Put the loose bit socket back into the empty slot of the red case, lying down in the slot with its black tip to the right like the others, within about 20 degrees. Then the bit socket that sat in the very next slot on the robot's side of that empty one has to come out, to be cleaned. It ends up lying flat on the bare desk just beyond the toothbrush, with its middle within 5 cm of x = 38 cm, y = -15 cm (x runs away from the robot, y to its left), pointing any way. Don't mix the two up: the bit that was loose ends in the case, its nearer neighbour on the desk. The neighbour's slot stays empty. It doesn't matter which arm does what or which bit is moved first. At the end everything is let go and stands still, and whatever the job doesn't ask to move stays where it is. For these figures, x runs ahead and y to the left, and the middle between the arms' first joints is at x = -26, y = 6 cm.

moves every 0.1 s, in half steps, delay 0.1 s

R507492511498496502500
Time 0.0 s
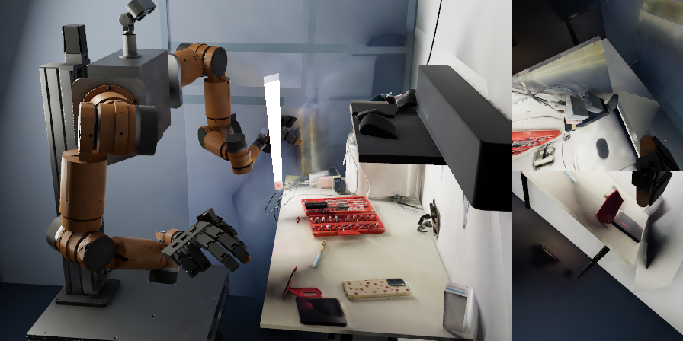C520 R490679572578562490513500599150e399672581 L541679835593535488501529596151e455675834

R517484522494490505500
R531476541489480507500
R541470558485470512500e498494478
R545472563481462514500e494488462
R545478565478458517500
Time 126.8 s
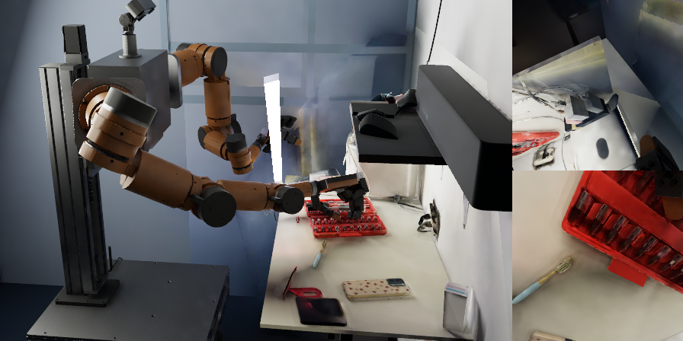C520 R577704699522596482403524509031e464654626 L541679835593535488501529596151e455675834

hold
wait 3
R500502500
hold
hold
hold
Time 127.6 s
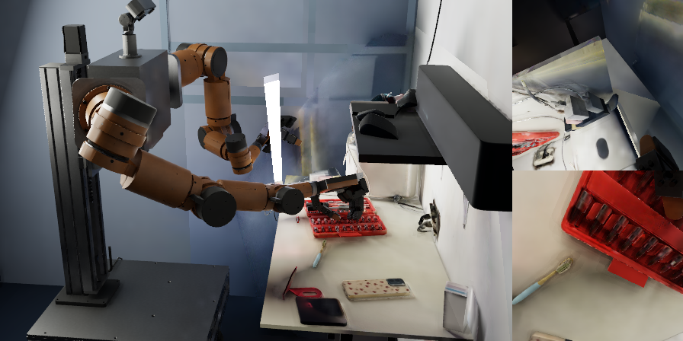C520 R577704699522596482403524509031e464654626 L541679835593535488501529596151e455675834

hold
R500502500
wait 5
R500502500
R500504500
hold
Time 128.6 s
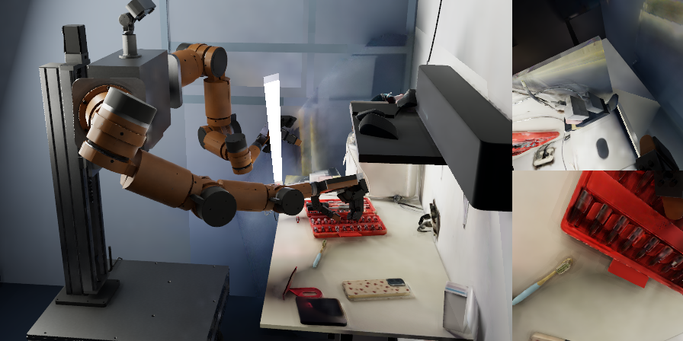C520 R577705699522596482403524509031e464654627 L541679835593535488501529596151e455675834

hold
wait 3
R500502500
hold
hold
hold
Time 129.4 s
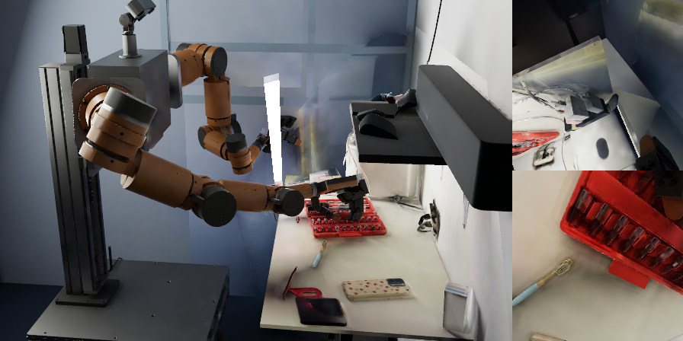C520 R577705699522596482403524509031e464654627 L541679835593535488501529596151e455675834

hold
R500490500
R500480500
R485480514
R473484527
R471492529
R473496527
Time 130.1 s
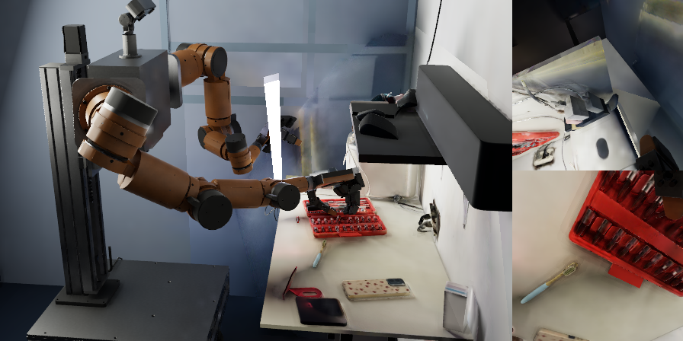C520 R574701703522596482403524509031e461656628 L541679835593535488501529596151e455675834

R484498516
R496500504
hold
hold
R511504489
R521506476
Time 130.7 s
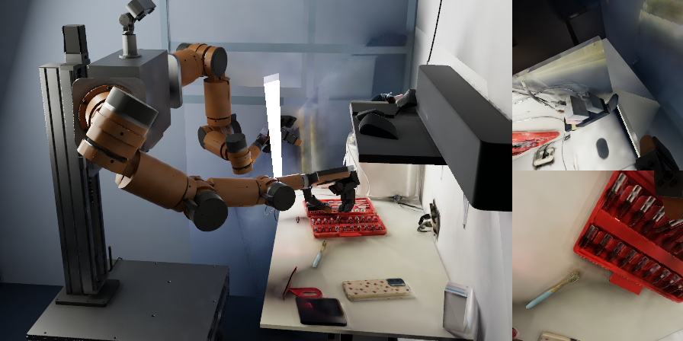C520 R571701705522596482403524509031e459656630 L541679835593535488501529596151e455675834

R527506471
R527508473
R516510482
R507514493
R502512498
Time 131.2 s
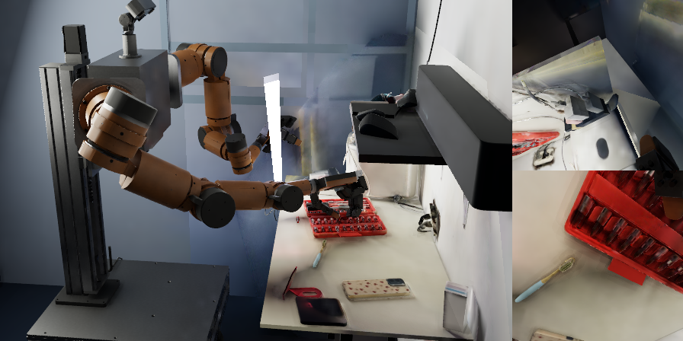C520 R577703699522596482403524509031e464655626 L541679835593535488501529596151e455675834

R500506500
hold
hold
hold
hold
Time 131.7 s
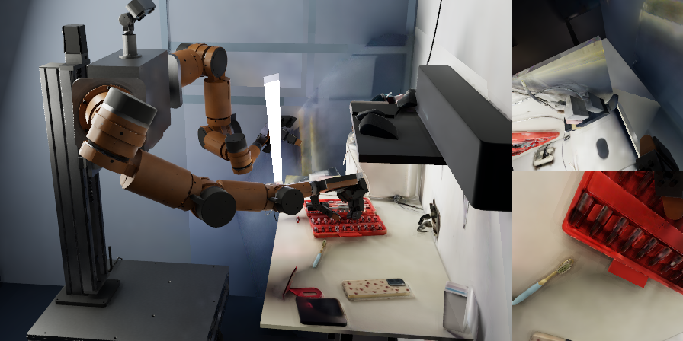C520 R577704699522596482403524509031e464654626 L541679835593535488501529596151e455675834

R500504500
R500506500
hold
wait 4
R500502500
hold
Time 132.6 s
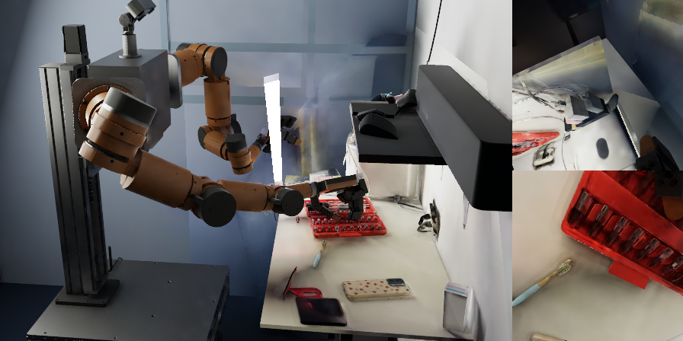C520 R577705699522596482403524509031e464654627 L541679835593535488501529596151e455675834

hold
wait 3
R500502500
hold
hold
hold
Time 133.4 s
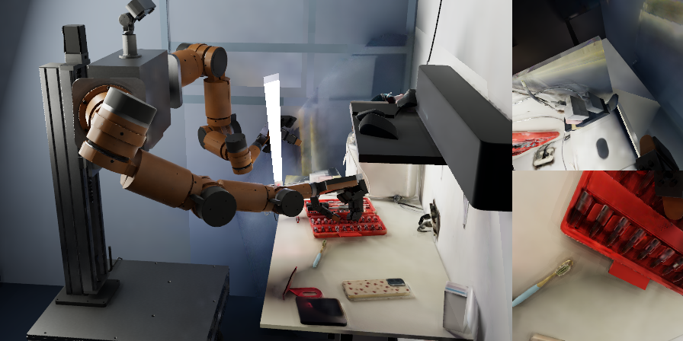C520 R577705699522596482403524509031e464654627 L541679835593535488501529596151e455675834

hold
R500502500
R500504500
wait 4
R500498500
R500498502
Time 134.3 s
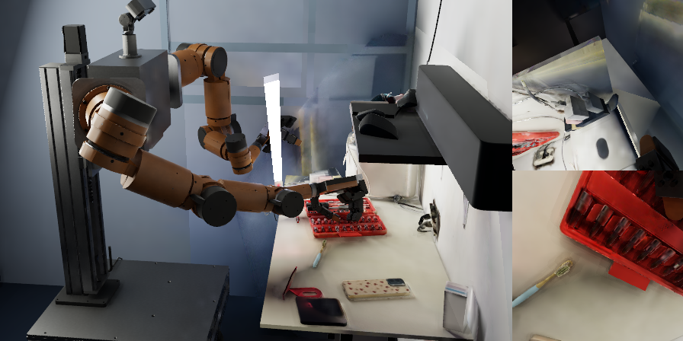C520 R577706699522596482403524509031e465654627 L541679835593535488501529596151e455675834

hold
hold
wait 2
R500500502
R502500502
hold
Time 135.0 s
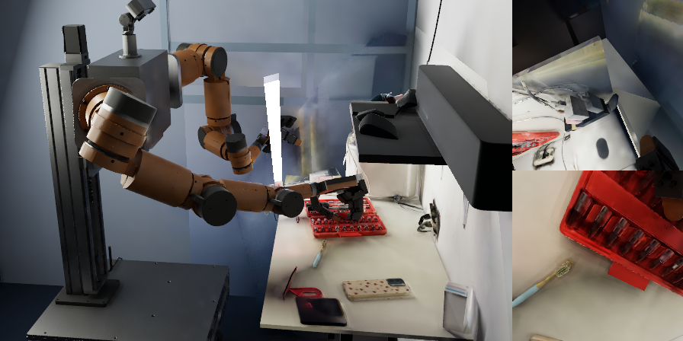C520 R577706700522596482403524509031e465653627 L541679835593535488501529596151e455675834

hold
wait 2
R500500502
R500500504
hold
hold
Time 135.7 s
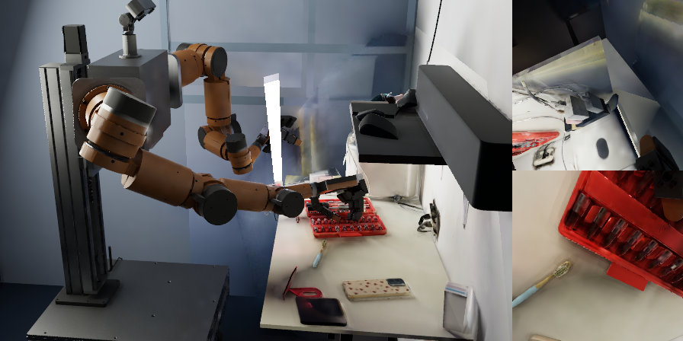C520 R577706700522596482403524509031e465653628 L541679835593535488501529596151e455675834

hold
hold
R500498502
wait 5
R500500502
R500500504
hold
hold
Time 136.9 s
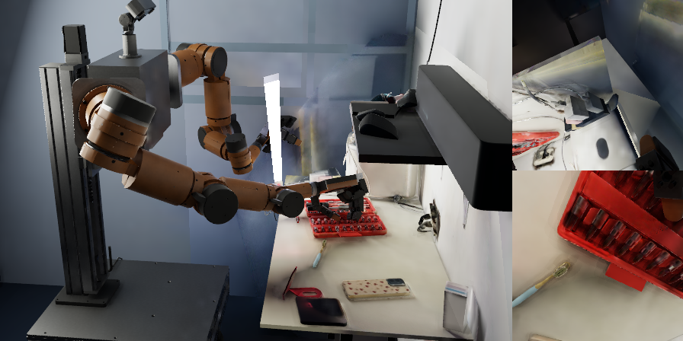C520 R577706701522596482403524509031e466652628 L541679835593535488501529596151e455675834

hold
hold
hold
R500500502
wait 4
R502498500
R502496500
hold
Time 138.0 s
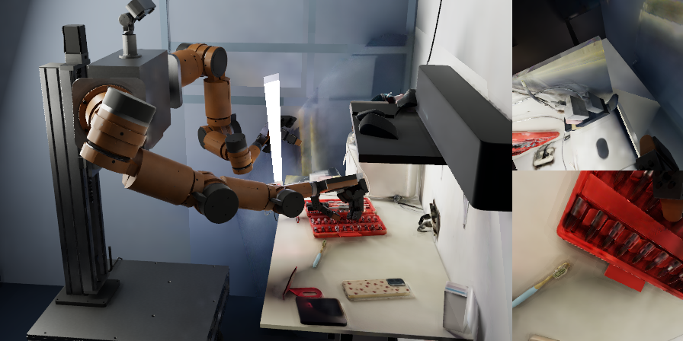C520 R577705701522596482403524509031e466651629 L541679835593535488501529596151e455675834

hold
hold
hold
R500498502
hold
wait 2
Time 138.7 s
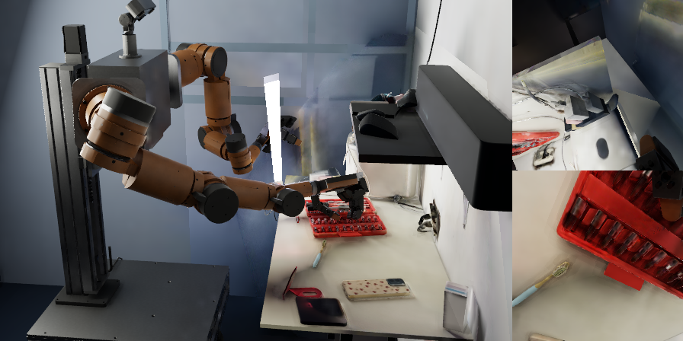C520 R577705701522596482403524509031e466651629 L541679835593535488501529596151e455675834

hold
hold
R500496500
R500496500
R500498500
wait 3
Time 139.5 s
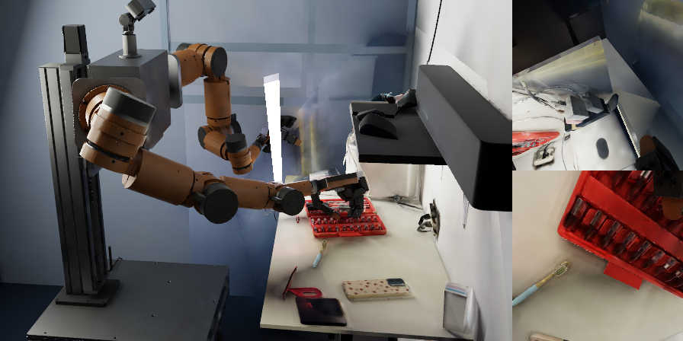C520 R578704701522596482403524509031e465652629 L541679835593535488501529596151e455675834

R500494498
R500486496
R485484508
R468484522
R467488528
R471494525
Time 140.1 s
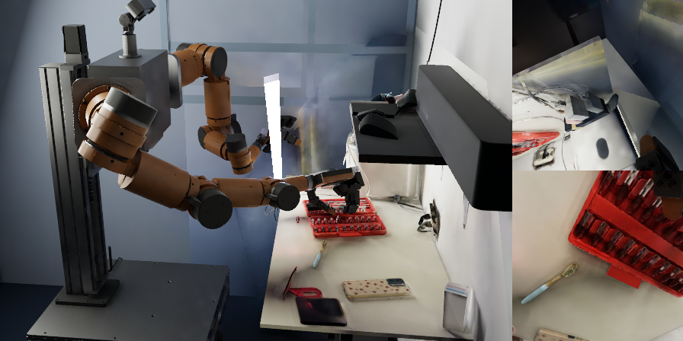C520 R573700704522596482403524509031e461655629 L541679835593535488501529596151e455675834

R483498514
R496500502
hold
hold
hold
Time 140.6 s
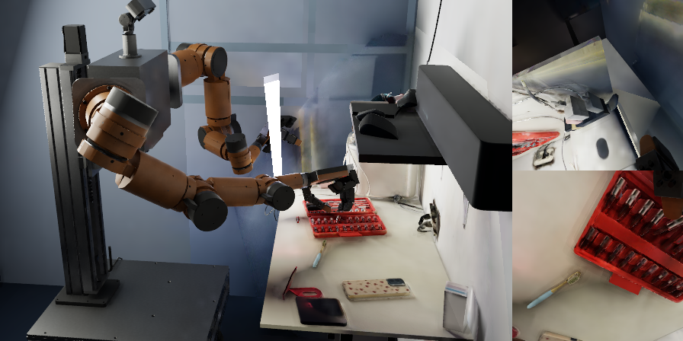C520 R570700706522596482403524509031e459656630 L541679835593535488501529596151e455675834

R513506489508496499500
R525512475516494498500
R533512466514494496500
R531512466514494498500
R522514478506496497500
R509518491
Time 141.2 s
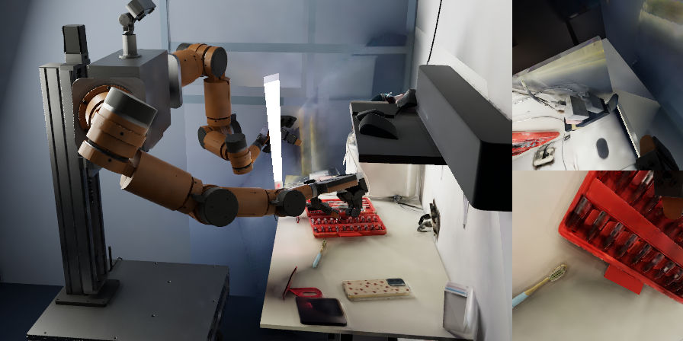C520 R577703701523597497403524507031e465657621 L541679835593535488501529596151e455675834

R502512500
R500506500
hold
hold
hold
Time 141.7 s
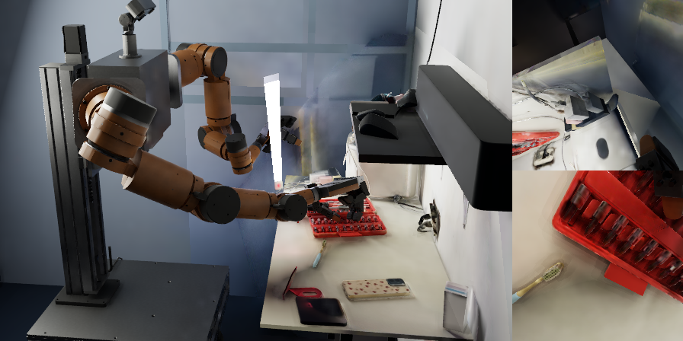C520 R577705700524597496403524507031e466656621 L541679835593535488501529596151e455675834

hold
R500502500
R500504502
hold
hold
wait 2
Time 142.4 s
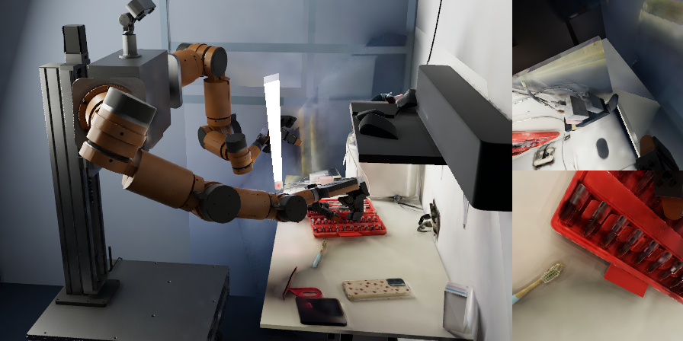C520 R577706700524597496403524507031e467655622 L541679835593535488501529596151e455675834

hold
R502500502
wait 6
R500500502
hold
hold
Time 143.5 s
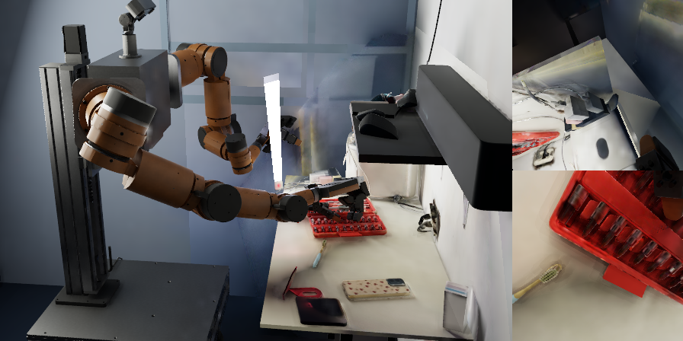C520 R577706701524597496403524507031e467655622 L541679835593535488501529596151e455675834

hold
hold
hold
R500500502
R500500504
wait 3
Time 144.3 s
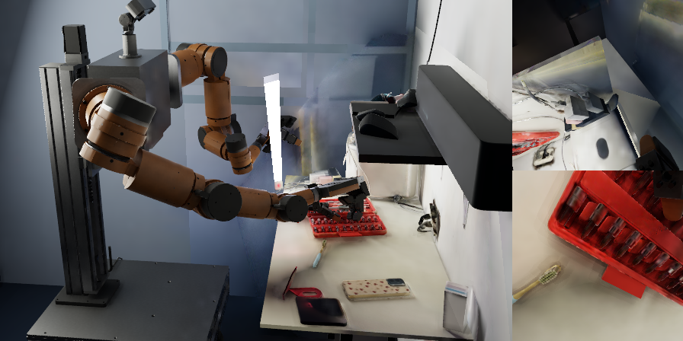C520 R578706701524597496403524507031e467654623 L541679835593535488501529596151e455675834

hold
hold
R500502500
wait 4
R500500502
R500498504
hold
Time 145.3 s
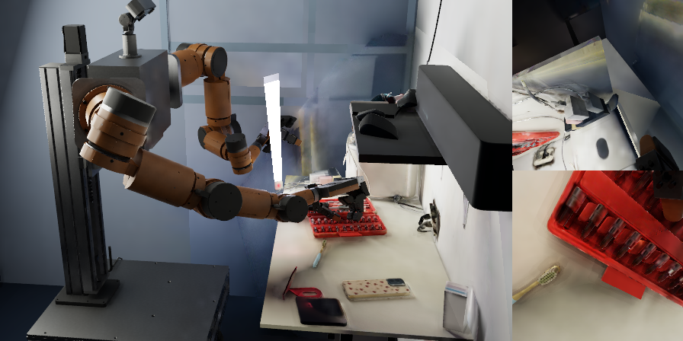C520 R578706701524597496403524507031e467654623 L541679835593535488501529596151e455675834

hold
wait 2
R500500500498502500500
R500498500
hold
hold
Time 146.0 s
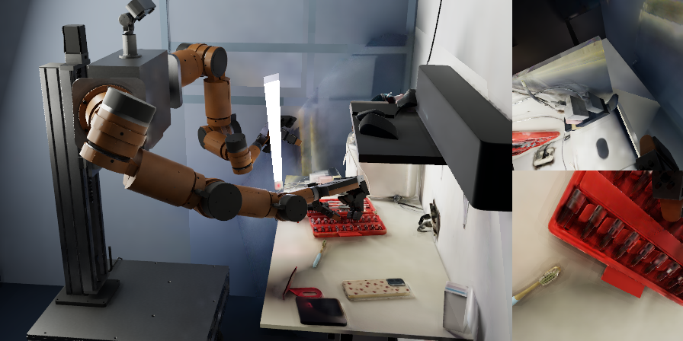C520 R578705702524597496403524507031e467654624 L541679835593535488501529596151e455675834

hold
hold
hold
hold
R500498502496500500500
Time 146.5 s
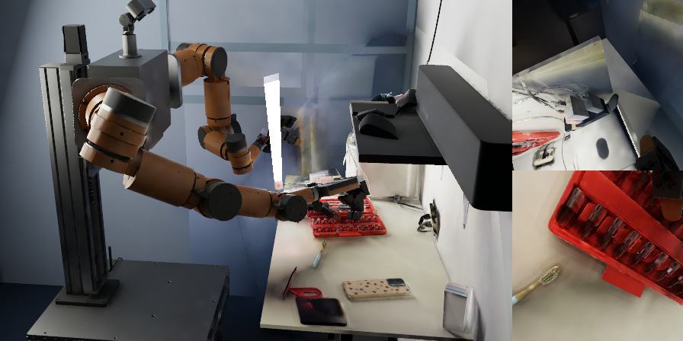C520 R578705702524597495403524507031e467654624 L541679835593535488501529596151e455675834

R500496504
R500496504
hold
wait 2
R500500500496502500500
R500498500494502501500
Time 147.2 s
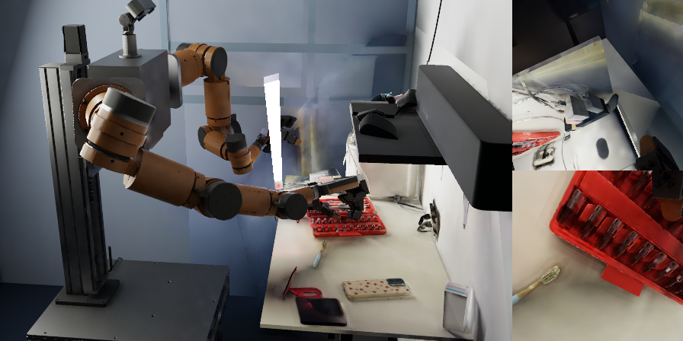C520 R578705702524597493403524507031e467653624 L541679835593535488501529596151e455675834

hold
hold
hold
hold
R500498500
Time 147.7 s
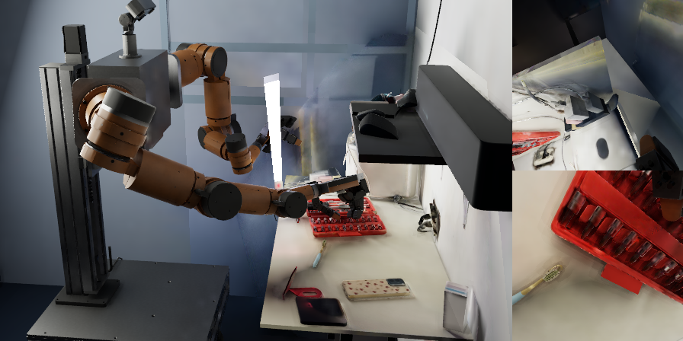C520 R578704702524597492403524507031e467653625 L541679835593535488501529596151e455675834

R500498502496500500500
hold
hold
hold
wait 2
R500498502496502500500
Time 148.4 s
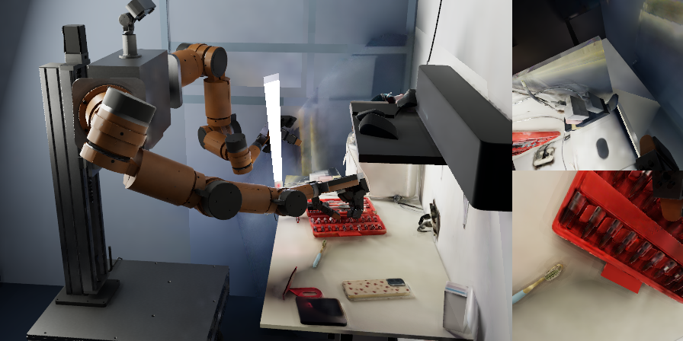C520 R578704702523597490403524507031e467653625 L541679835593535488501529596151e455675834

R500496502
R500498502
hold
hold
hold
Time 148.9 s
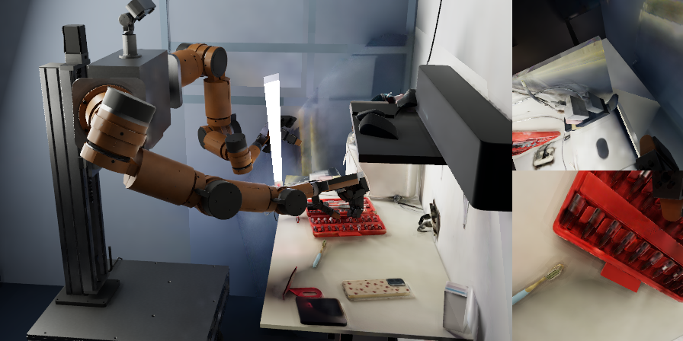C520 R578704703523597489403524507031e467653626 L541679835593535488501529596151e455675834

hold
hold
hold
R502498502
R504498504
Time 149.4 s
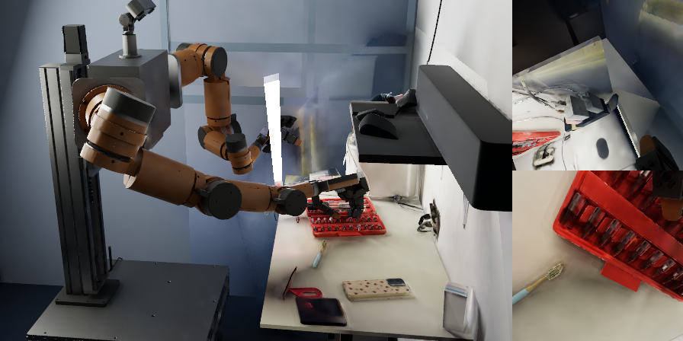C520 R578704703523597488403524507031e467652626 L541679835593535488501529596151e455675834

R502500502
hold
hold
hold
R502500500
R504500502
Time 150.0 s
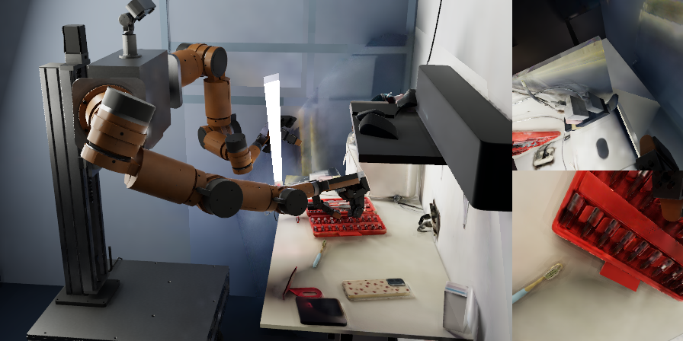C520 R578704703523597488403524507031e468651627 L541679835593535488501529596151e455675834

hold
hold
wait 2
R502498500
R504498500
hold
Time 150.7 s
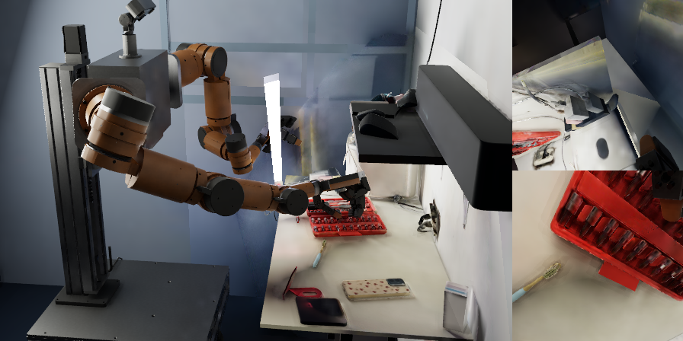C520 R579704703523597488403524507031e469650627 L541679835593535488501529596151e455675834

hold
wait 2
R502500500
R504500500
hold
hold
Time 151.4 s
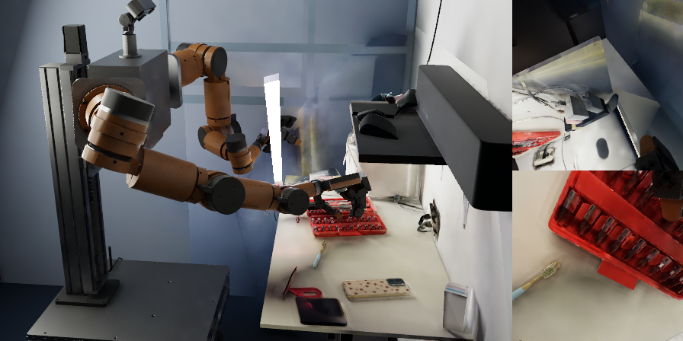C520 R580704703523597488403524507031e469649628 L541679835593535488501529596151e455675834

hold
hold
R502500502
R504500504
hold
hold
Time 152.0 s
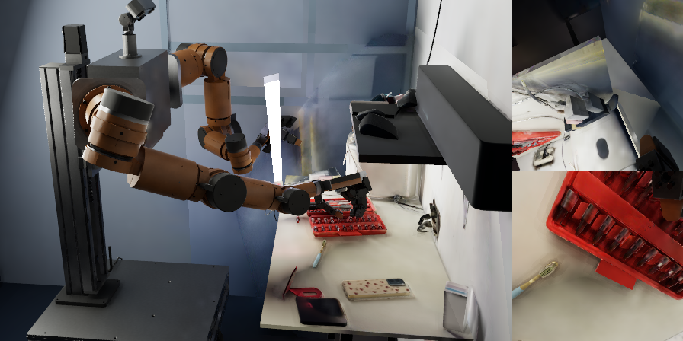C520 R580704703523597488403524507031e470648628 L541679835593535488501529596151e455675834

hold
hold
R502502500
R506502499
hold
hold
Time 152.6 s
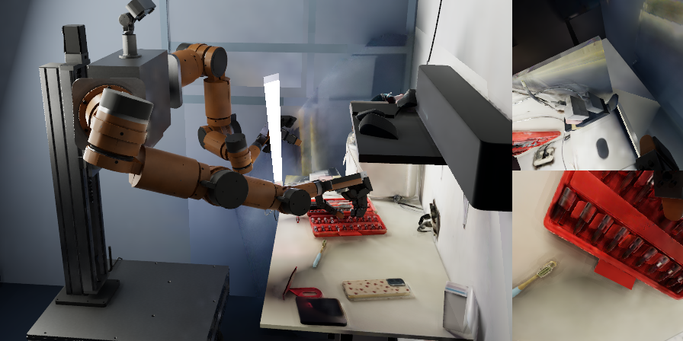C520 R581704703523597488403524507031e471647629 L541679835593535488501529596151e455675834

hold
hold
hold
R500502502
hold
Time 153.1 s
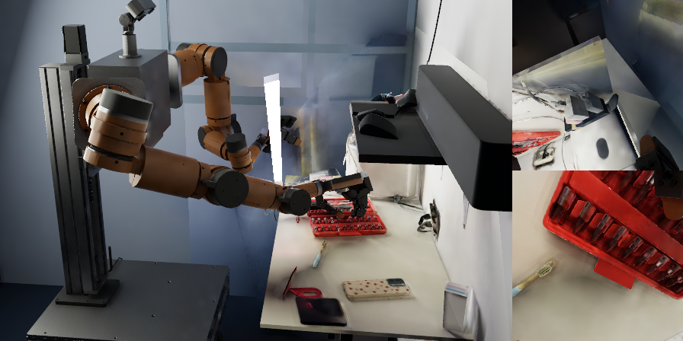C520 R581704703523597488403524507031e472646629 L541679835593535488501529596151e455675834

hold
hold
hold
hold
hold
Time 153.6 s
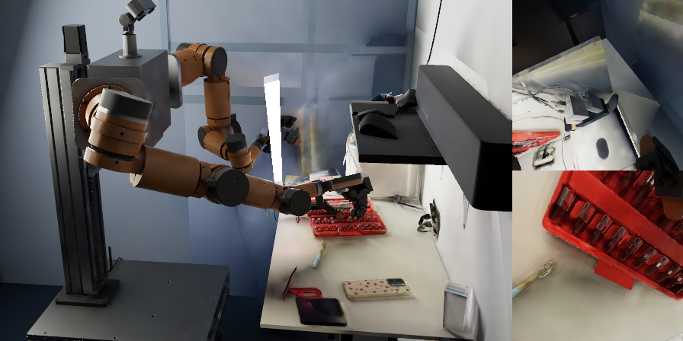C520 R581704703523597488403524507031e472646629 L541679835593535488501529596151e455675834

hold
R500492498
R500484496
R494484501502498500500
R487484506502496500500
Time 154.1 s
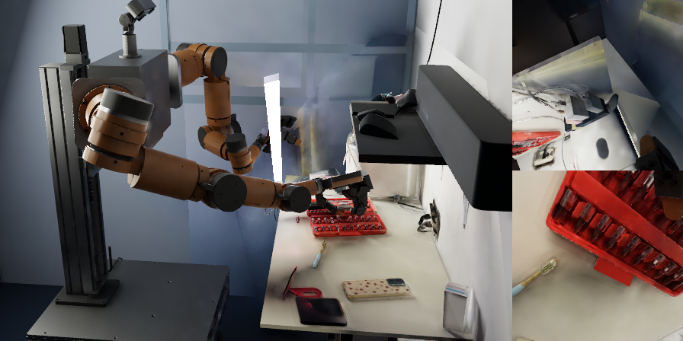C520 R581702704523597489403524507031e470649627 L541679835593535488501529596151e455675834

R477488511504492500500
R468494516508488499500
R471498513504494498500
R477502511
R487502507
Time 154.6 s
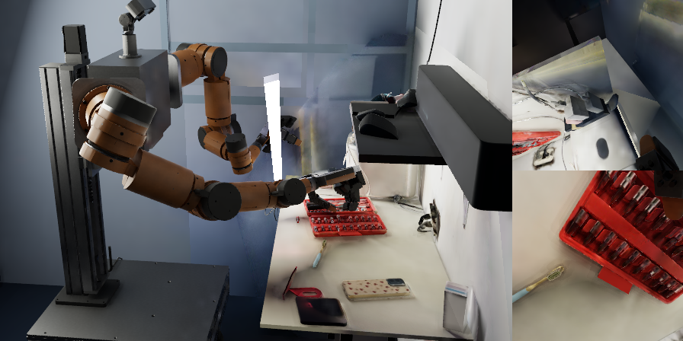C520 R574699707524597494403524502031e466656622 L541679835593535488501529596151e455675834

hold
hold
hold
R506512499503498510492
R512526499508494519492
R516524496506494517500
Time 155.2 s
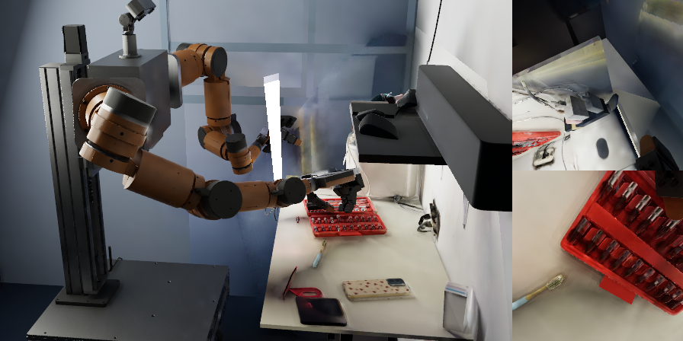C520 R573702708517598498402518501023e467655622 L541679835593535488501529596151e455675834

R513520494504494516500
R508514497501496508500
R508510495
R500504500
hold
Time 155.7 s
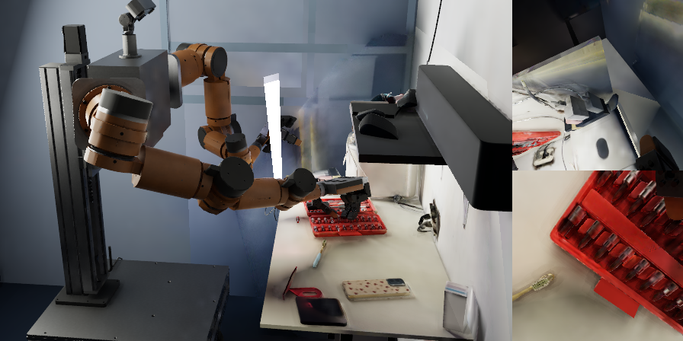C520 R575706707508600502400508499023e475650620 L541679835593535488501529596151e455675834

hold
hold
hold
R500504502
R500506502500496500500
hold
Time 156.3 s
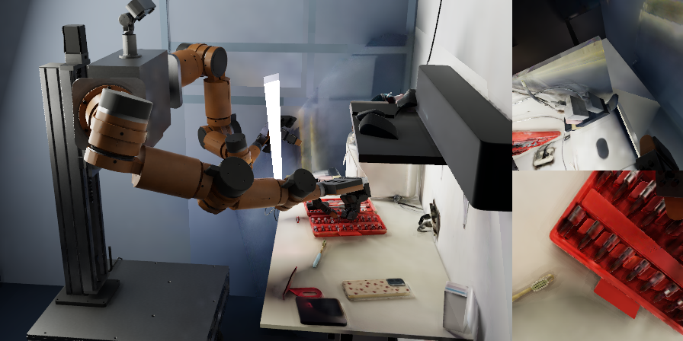C520 R575707708508600502400508498023e475650620 L541679835593535488501529596151e455675834

hold
hold
hold
hold
R500502500
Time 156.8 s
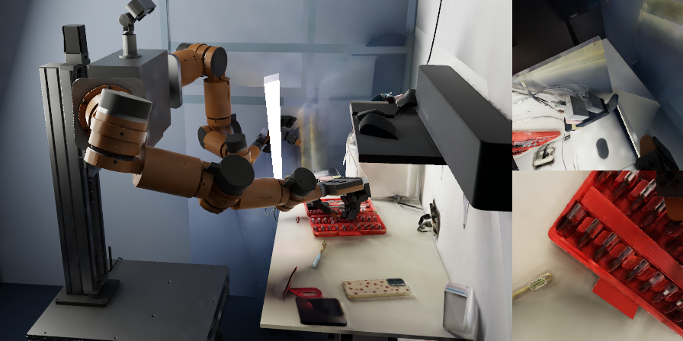C520 R575707708508600502400508497023e476650620 L541679835593535488501529596151e455675834

R500504500
hold
hold
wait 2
R500498500501500490500
R500498500502500482500
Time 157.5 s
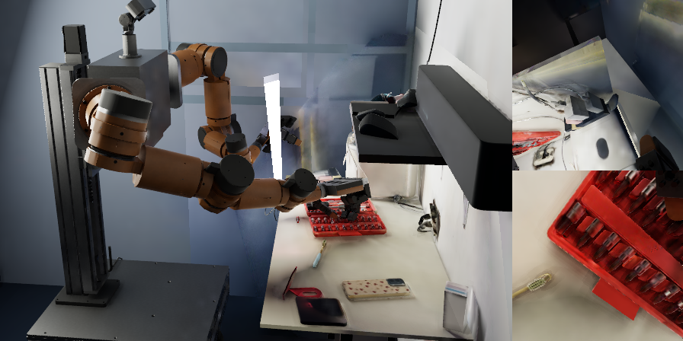C520 R575707708511599501401511497023e475650621 L541679835593535488501529596151e455675834

R498504500503502494500
hold
hold
hold
R498502500500500500494
R498504500500500500494
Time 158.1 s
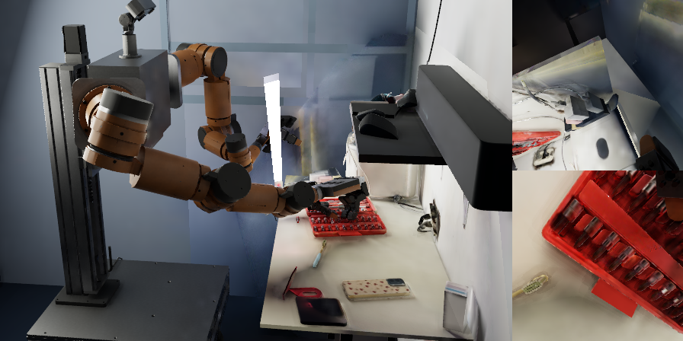C520 R575707708516599502401516497021e472651623 L541679835593535488501529596151e455675834

hold
hold
hold
hold
R500500500500500500494
R500500500500500500494
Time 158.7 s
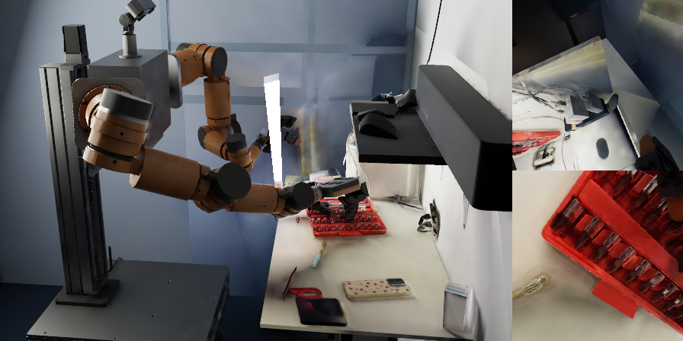C520 R575707708516599502401516497016e472651623 L541679835593535488501529596151e455675834

hold
hold
hold
hold
R500498500
hold
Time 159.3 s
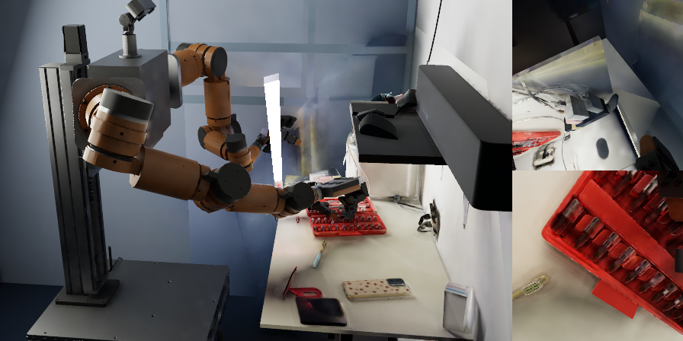C520 R575707708516599502401516497012e472651623 L541679835593535488501529596151e455675834

R500498500
R500496500
hold
hold
hold
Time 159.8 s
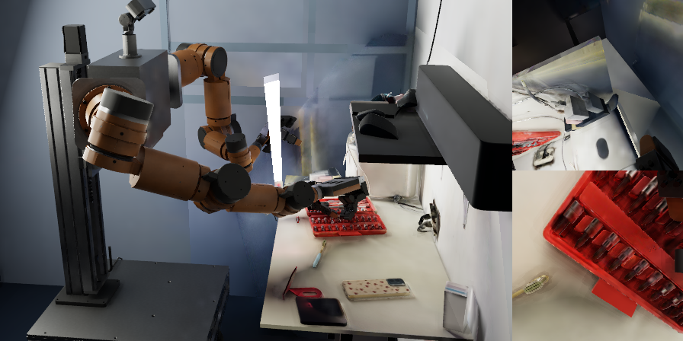C520 R575707708516599502401516497012e472651622 L541679835593535488501529596151e455675834

hold
R500498500
R500496500
hold
R500496500
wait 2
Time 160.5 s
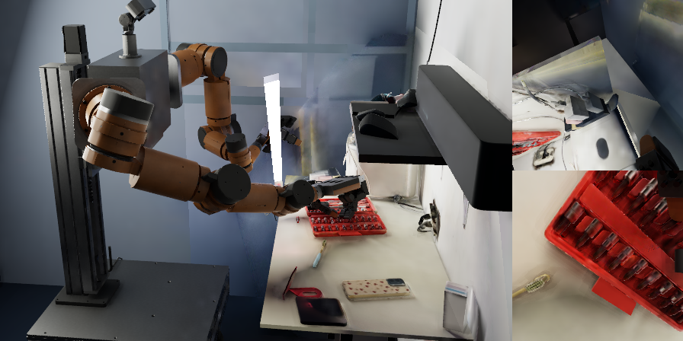C520 R575706708516599502401516497012e472652622 L541679835593535488501529596151e455675834

hold
hold
R500498500
R500496500
R500496500
R500496500
